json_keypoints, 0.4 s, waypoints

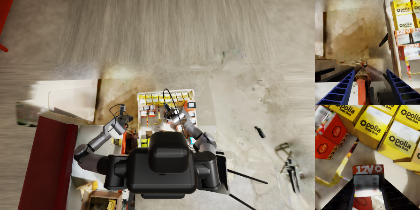R 429 -66 78, 40 30 -87, 61 -79 0, 47. L 373 293 172, 50 -2 -87, -3 -100 0, 70. Camera 71 9 1450, 30 1 -95, 0 -100 -1
{"right": {"points": [381.0, -101.8, 181.8, 408.1, -39.0, 77.6, 449.0, -92.2, 77.8]}, "left": {"points": [313.3, 294.9, 276.2, 371.5, 248.3, 172.0, 374.4, 337.8, 172.1]}}

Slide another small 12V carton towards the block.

{"right": {"points": [378.8, -98.7, 181.7, 408.1, -39.0, 77.6, 444.0, -85.2, 77.7]}, "left": {"points": [313.4, 295.0, 276.2, 371.6, 248.1, 172.1, 374.4, 338.0, 172.1]}}
